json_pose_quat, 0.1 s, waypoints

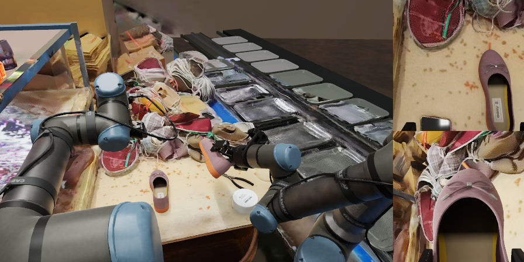R 432 -127 250, 74 48 -47, -9 -63 -77, 70. L 441 197 328, 46 -1 -89, 2 -100 2, 88. Camera -417 72 910, 83 -11 -54, -14 -99 0
{"right": {"position": [0.432, -0.127, 0.250], "rotation": [0.377, -0.833, 0.211, -0.347], "gripper": 0.070}, "left": {"position": [0.441, 0.197, 0.328], "rotation": [0.006, 0.971, 0.011, 0.239], "gripper": 0.088}}

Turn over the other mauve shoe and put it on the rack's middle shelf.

{"right": {"rotation": [0.381, -0.831, 0.214, -0.344], "gripper": 0.030}, "left": {"position": [0.454, 0.130, 0.183], "rotation": [0.006, 0.967, 0.011, 0.255]}}
